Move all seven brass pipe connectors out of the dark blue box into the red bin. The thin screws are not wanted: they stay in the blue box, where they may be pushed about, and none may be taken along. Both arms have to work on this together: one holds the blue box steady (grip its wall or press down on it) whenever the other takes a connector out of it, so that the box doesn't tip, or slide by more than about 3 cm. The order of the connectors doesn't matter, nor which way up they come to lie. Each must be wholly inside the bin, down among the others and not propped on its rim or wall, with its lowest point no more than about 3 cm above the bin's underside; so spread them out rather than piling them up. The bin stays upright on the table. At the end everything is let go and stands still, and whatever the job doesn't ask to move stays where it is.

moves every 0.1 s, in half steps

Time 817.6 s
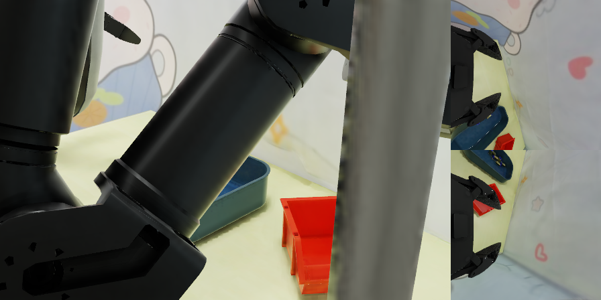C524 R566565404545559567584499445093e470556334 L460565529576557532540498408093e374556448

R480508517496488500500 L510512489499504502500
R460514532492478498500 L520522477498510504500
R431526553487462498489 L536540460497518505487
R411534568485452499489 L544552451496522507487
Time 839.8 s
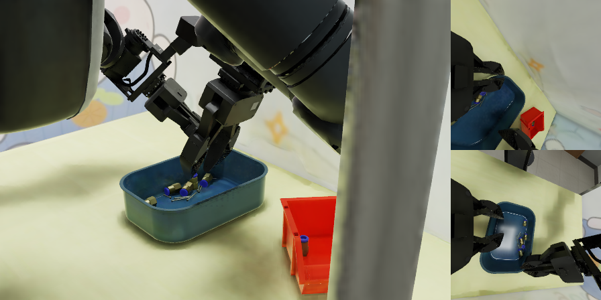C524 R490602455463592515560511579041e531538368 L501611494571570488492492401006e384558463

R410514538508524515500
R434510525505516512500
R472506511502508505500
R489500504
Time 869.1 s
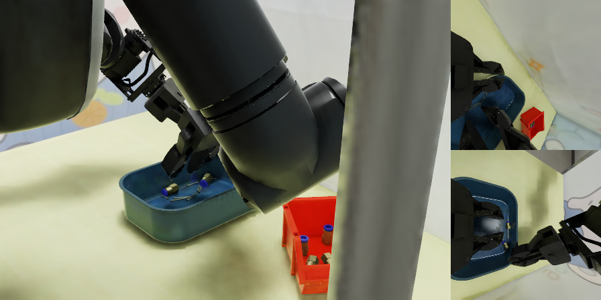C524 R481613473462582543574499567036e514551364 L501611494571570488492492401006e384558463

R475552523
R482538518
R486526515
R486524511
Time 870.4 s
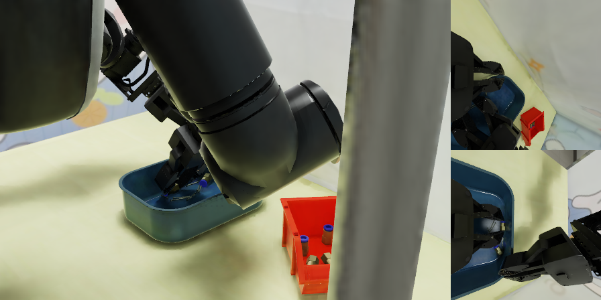C524 R477621477462582543574499567029e510553369 L501611494571570489492492401006e384558463

R498448499
R520418481
R547408459
R573414442497498496490
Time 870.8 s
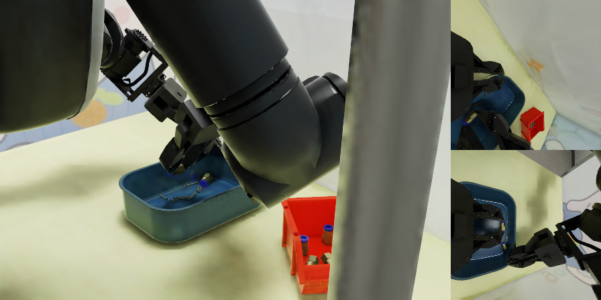C524 R482607470462583541573500568029e517549365 L501611494571570489492492401006e384558463

R578424436494494495490
R598450432487488487490
R608472431478482482490
R617492430470478479490
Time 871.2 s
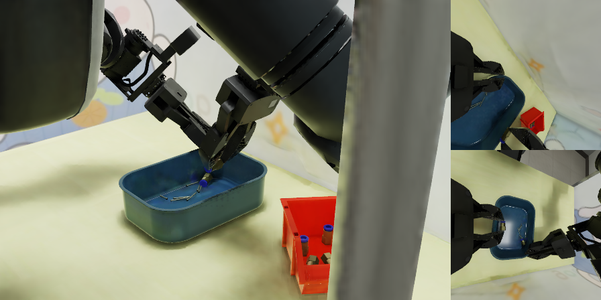C524 R500599455465590525566505575029e532537360 L501611494571570489492492401006e384558463

R620502432468476475490
R623506431466476474490
R621506430468476475490e540440509
R616506432469478478490e530450506
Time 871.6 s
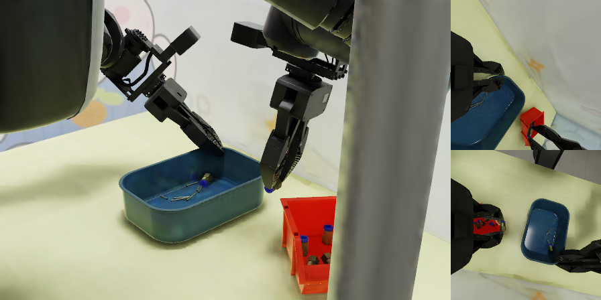C524 R523600440478598497552514584029e542524362 L501611494571570489492492401006e384558463

R607508432468480480490
R584504452478484482490
R558500468486490488490
R528498485491496496490
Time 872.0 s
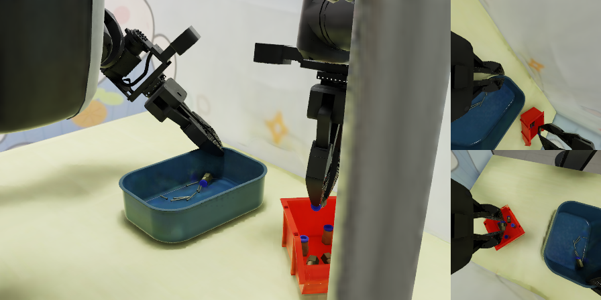C524 R536602432489598481545522587029e545518363 L501611494571570489492492401006e384558463

R512496495e507486504
R502496501e505488503
R502496501
R502496501
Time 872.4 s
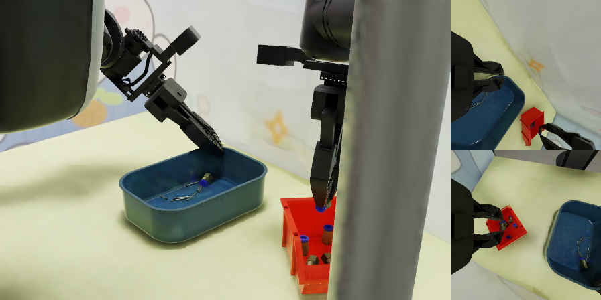C524 R538602431490597480545523586029e546516364 L501611494571570489492492401006e384558463

R500496500
hold
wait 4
R504520497505498507490
R505538494510496516490
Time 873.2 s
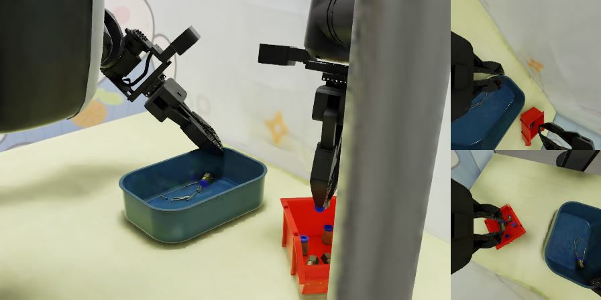C524 R538602432488598482543521588029e546516363 L501611494571570489492492401006e384558463

R502560483505500512490
R493572483
R485560486
R486542488
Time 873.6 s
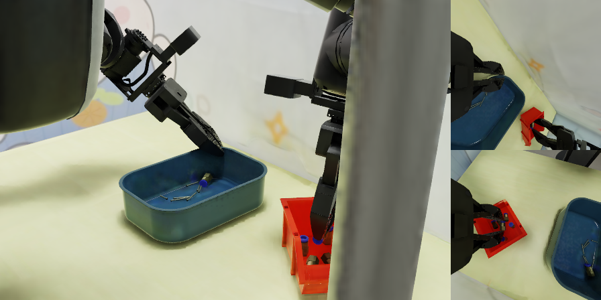C524 R538614429483597484542522588029e544521360 L501611494571570489492492401006e384558463

R492530494
R492526494
R495518497499500502514
R496512498499500502507
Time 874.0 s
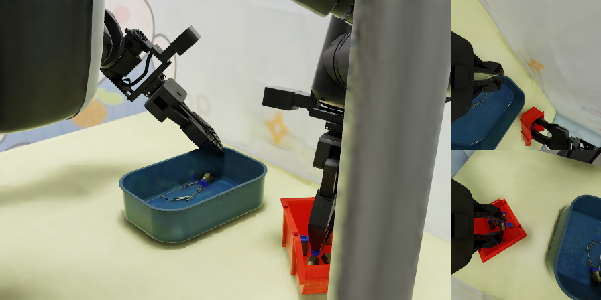C524 R537619428483597484542522588032e543522360 L501611494571570489492492401006e384558463

R496508500500500500505
R496504500
R496504500
R496504500
R496504500
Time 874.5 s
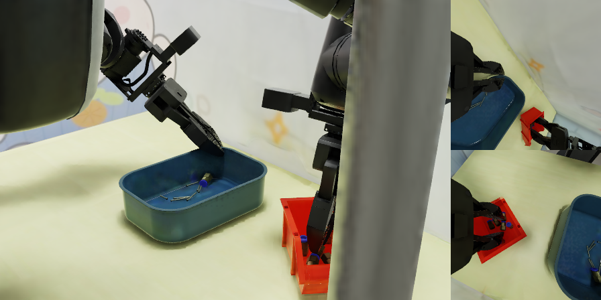C524 R537619428483597484542522588035e543522360 L501611494571570489492492401006e384558463

R498502499
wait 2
R504472504
R511444510
R514406527504506500500
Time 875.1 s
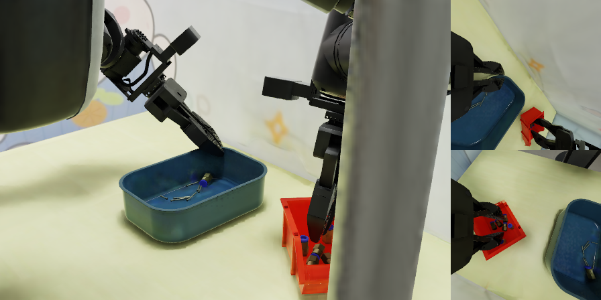C524 R537612429482597484543523587035e544521360 L501611494571570489492492401006e384558463

R510384538509512500500
R476416557522530504500
R447460567532546507500
R424492559535550511495
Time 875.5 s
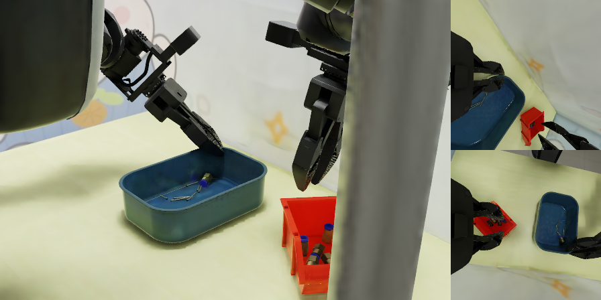C524 R533599439479598502560512579035e544519358 L501611494571570489492492401006e384558463

R420498559535552511495
R414502560534552512500
R408504564536552513500
R408508564535552515500
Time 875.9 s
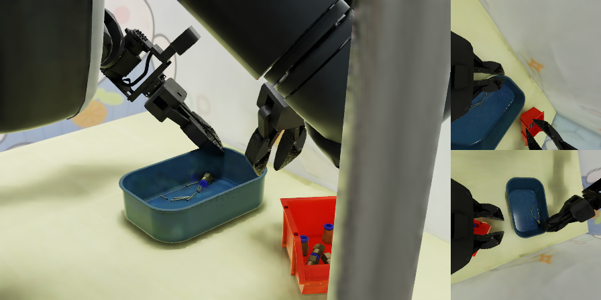C524 R516599454482590539588497547030e527539353 L501611494571570489492492401006e384558463

R405512562535552515500
R404520564533552514500
R397524563532550516500
R419524547522536513500
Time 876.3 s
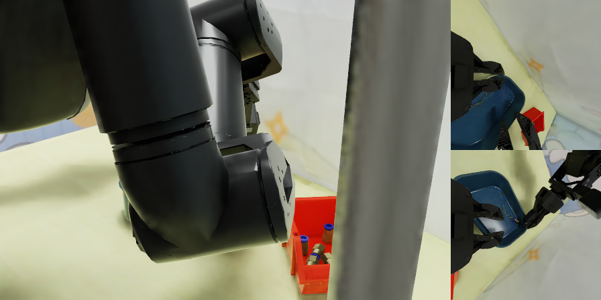C524 R501601468494577563599495515030e497558351 L501611494571570489492492401006e384558463

R439524528513524511500
R478514514505514503500
R487508500
hold
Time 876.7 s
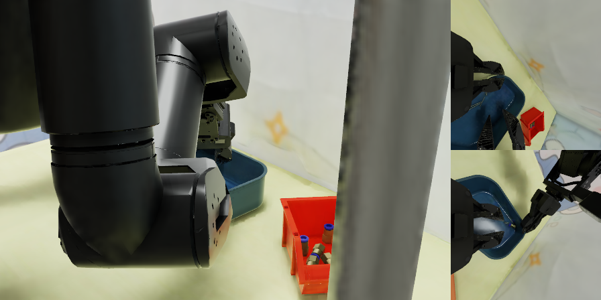C524 R493605471498574568600499504030e482560351 L501611494571570489492492401006e384558463

hold
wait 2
R500516518
R500534536
R499552551
